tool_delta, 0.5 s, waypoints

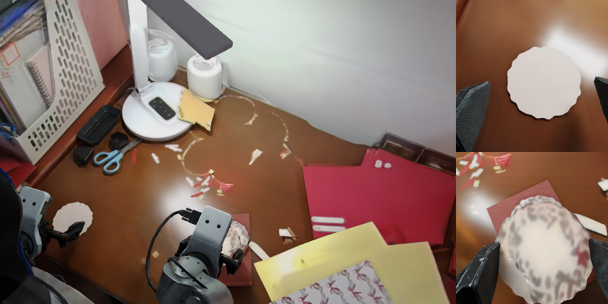R -14 694 291, 30 70 64, 91 -1 -41, 67. L -320 723 353, 23 65 73, 95 0 -30, 81. Camera 759, 0 82 58, 100 0 0

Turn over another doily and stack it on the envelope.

R498500553495499504487 L478502528499501501501
